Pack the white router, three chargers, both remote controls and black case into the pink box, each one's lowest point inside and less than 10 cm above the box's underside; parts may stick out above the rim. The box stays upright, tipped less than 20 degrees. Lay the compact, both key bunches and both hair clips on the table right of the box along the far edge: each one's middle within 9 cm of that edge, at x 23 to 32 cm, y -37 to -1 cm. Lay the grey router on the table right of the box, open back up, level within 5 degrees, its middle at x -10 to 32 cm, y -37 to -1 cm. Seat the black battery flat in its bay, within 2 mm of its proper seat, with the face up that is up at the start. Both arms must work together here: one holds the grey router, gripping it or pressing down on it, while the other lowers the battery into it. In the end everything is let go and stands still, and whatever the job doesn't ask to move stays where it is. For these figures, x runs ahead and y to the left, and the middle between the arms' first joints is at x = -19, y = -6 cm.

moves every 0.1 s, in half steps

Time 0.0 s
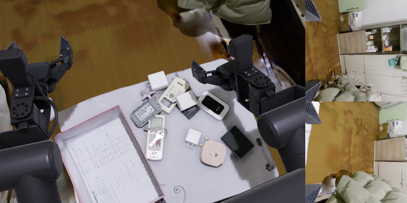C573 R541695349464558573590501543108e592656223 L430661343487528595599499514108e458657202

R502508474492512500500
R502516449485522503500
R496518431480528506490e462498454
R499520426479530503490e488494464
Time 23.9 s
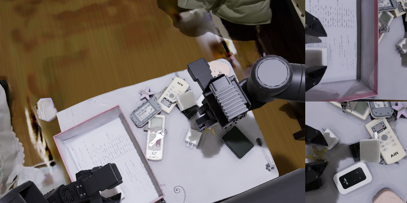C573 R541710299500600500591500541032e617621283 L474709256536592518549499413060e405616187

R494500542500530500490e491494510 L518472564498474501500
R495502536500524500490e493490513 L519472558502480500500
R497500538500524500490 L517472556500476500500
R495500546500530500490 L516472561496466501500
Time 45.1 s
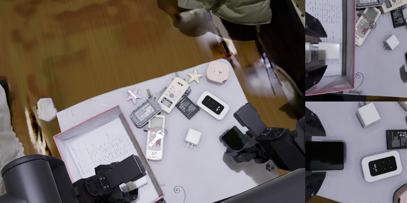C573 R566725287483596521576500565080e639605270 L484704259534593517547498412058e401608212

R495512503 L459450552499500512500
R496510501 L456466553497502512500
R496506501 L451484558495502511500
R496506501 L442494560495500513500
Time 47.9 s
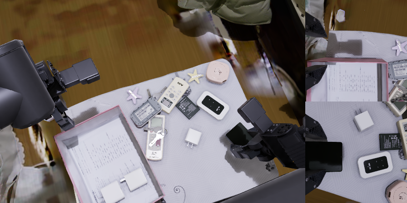C573 R566715287482596521576500565060e642600268 L442692299500600499547500412058e409590241

R497492503
R500496502
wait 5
R473488492
R447478481500496500490
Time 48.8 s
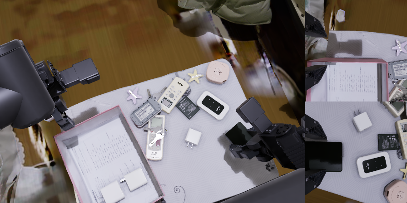C573 R563713286483596521576499565060e641601269 L442692299500600499547500412058e409590241

R449482482500494502490
R452482484500494502490
R445480479500494500490
R428472473500492502490
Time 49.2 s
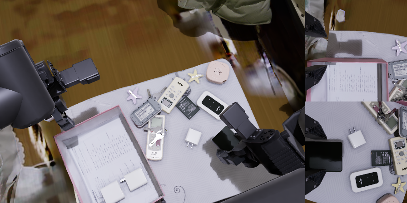C573 R553709282482596521574499568060e637606273 L442692299500600499547500412058e409590241

R451482482
R450482484500496502490
R445478479500496500490
R428472473500492502490
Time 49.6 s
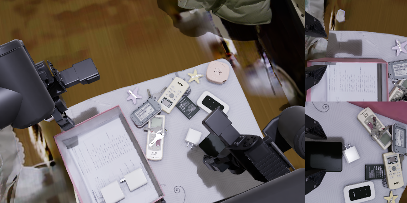C573 R543705278482596520572499570060e630611278 L442692299500600499547500412058e409590241

R451480482500494502490
R449480482500494502490e467534510
R444478478e455542514
R427476470500494502490
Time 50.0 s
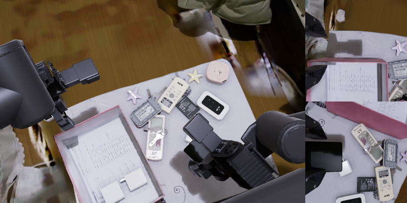C573 R533700275481596520570499572060e623617281 L442692299500600499547500412058e409590241

R451486480
R449488480500494502490
R444488478
R429484471500494502490
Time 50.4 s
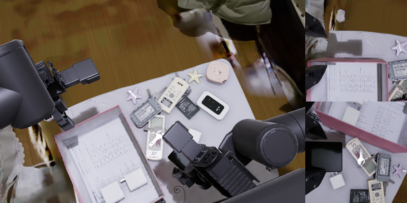C573 R521697270480596519567499574060e611624284 L442692299500600499547500412058e409590241

R451490480
R449494480498494501490
R442496478498494500490e428508524
R428492473500492500490e413508527
